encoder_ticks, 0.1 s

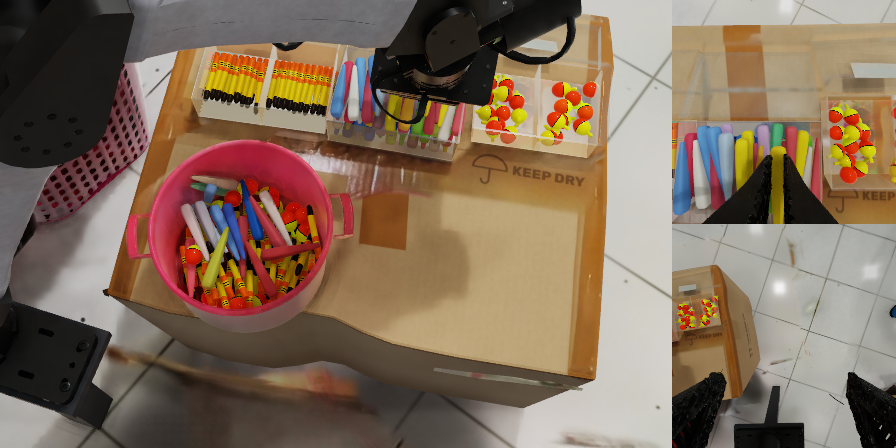R joints -14 78 99 -85 -5 -12, 273 -362 298, 45 -2 -89, -3 -100 1, 94. L joints -50 122 99 -51 -23 -54, 350 -10 69, 45 6 -89, 11 -99 -1, 11. Camera -92 -57 720, 38 12 -92, 30 -95 0
1884,2930,3177,1080,1990,1914,94,1477,3440,3170,1467,1790,1431,11

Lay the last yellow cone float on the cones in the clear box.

1884,2930,3177,1080,1990,1914,94,1482,3456,3158,1484,1785,1438,8
